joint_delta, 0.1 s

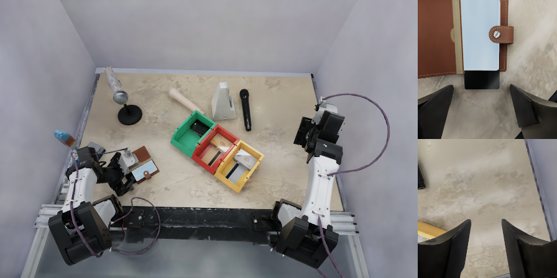R joints -23 56 52 -39 -5 -4, 268 -394 187, 71 -19 -68, -26 -97 0, 49. L joints 26 55 22 -49 37 76, 152 295 19, 36 -49 -79, -80 -59 0, 86. Camera -164 -41 950, 48 1 -88, 2 -100 1

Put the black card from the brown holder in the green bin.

R500500500500500500499 L490508491528517490500
